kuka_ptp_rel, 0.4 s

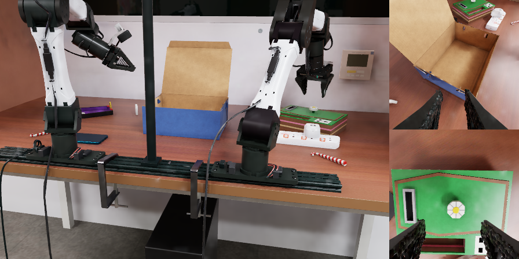R joints -20 129 122 -65 2 7, 476 -432 130, 27 -14 -95, -46 -89 0, 60. L joints 12 81 65 -56 56 68, 307 178 219, 36 -77 -53, -91 -42 0, 24. Camera -749 -257 367, 93 19 -31, 20 -98 1

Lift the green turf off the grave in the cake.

R: PTP_REL {A1 -0.01, A2 1.24, A3 -2.04, A4 3.34, A5 0.04, A6 0.11}
R: GRIP(60.0)
L: GRIP(24.0)
